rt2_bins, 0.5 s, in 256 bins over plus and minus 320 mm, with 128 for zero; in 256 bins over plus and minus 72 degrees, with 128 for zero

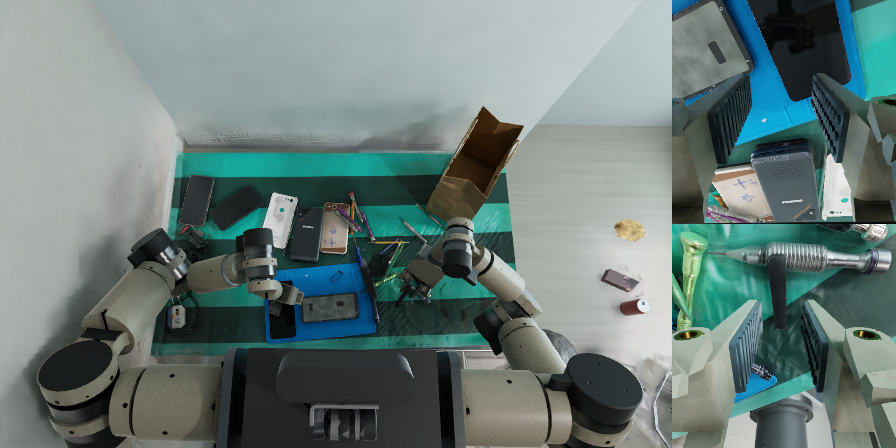R 254 -189 51, -29 21 -94, -59 -81 0, 23. L 231 136 98, 10 -4 -99, 27 96 -1, 36. Camera 72 13 1226, 30 0 -95, 2 -100 1

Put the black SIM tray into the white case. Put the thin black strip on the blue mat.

0 128 128 128 128 128 128 181 135 107 122 125 127 110 134
